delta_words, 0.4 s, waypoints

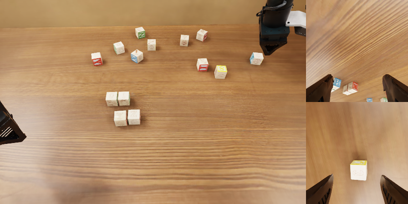R 357 362 513, 28 95 13, -22 20 -95, 62. L -286 332 199, 19 97 17, -73 3 68, 62. Camera 442, 0 79 62, 100 1 0

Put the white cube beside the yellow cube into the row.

R left 1 down 7 near 2 tipnear 1 tipright 1 close 1 L left 2 up 1 near 1 cw 1 tipleft 1 open 1
